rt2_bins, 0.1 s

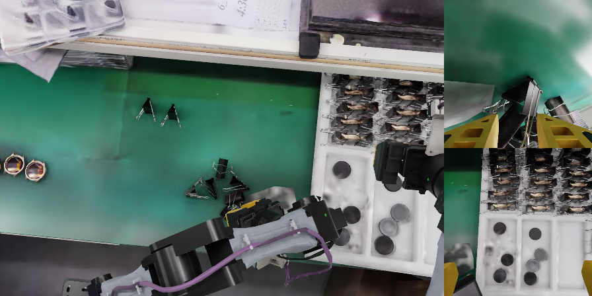R 277 -277 312, 51 -1 -86, 1 -100 2, 93. L 202 -12 33, 29 57 -77, -51 77 37, 26. Camera 57 10 1046, 27 3 -96, 10 -100 0

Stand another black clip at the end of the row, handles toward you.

0 128 128 128 128 128 128 0 128 127 127 127 128 128 192
